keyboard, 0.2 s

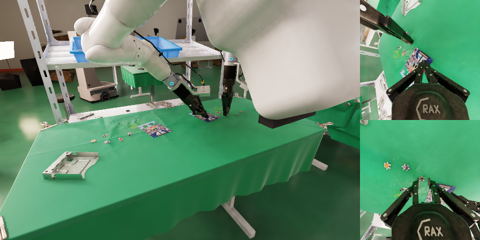R 248 359 918, 1 100 -5, -57 -4 -82, 28. L 135 358 864, 62 72 31, -14 49 -86, 0. Camera 381, 0 40 92, 100 0 0

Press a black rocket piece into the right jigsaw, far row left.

R> d5 f2 w3 z2 L> d4 f2 w1 i1
